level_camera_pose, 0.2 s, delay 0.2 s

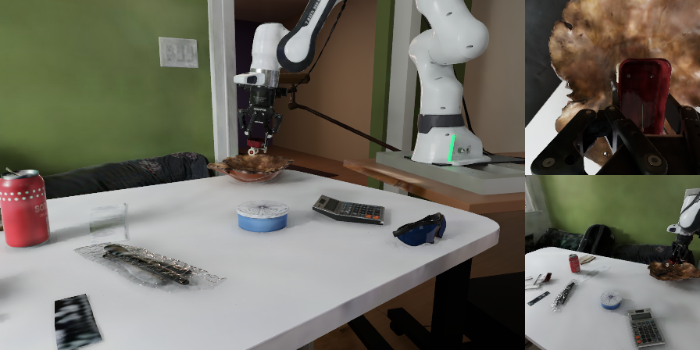R -15 127 1136, -11 99 6, 96 12 -25, 50. Camera 239, 0 20 98, 100 0 0
R496532534489599506596512475050

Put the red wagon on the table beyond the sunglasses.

R502528517490599505596511476010
